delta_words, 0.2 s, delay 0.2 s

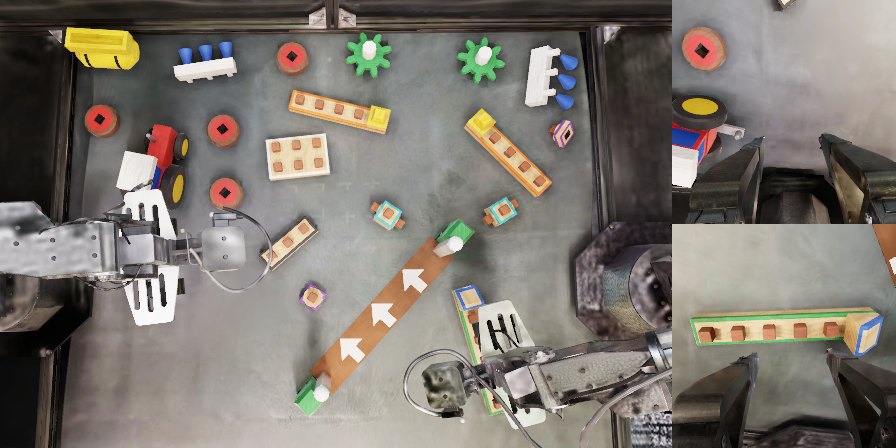R 214 785 -82, 1 100 2, -24 -2 97, 53. L -220 719 41, 0 100 0, 13 0 -99, 45. Camera 861, 0 99 12, 100 1 0

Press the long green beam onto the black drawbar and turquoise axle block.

R right 3 down 8 near 5 tipnear 1 open 1 L right 0 tipaway 0 open 1
